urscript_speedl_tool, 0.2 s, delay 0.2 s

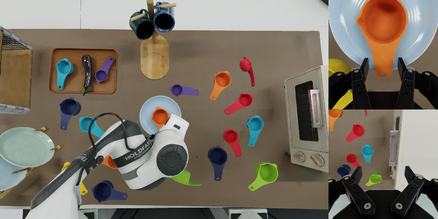R 484 429 72, 1 100 -6, 100 -1 -1, 88. L 3 710 -16, -4 99 15, 96 0 27, 54. Camera 753, 0 99 11, 100 0 0

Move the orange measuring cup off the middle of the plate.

speedl(in_tool([0.000, 0.000, 0.000, 0.00, 0.00, 0.00]), a=5) # right
rq_move(0) # right
speedl(in_tool([0.001, -0.002, -0.001, 0.00, 0.00, 0.00]), a=5) # left
rq_move(217) # left
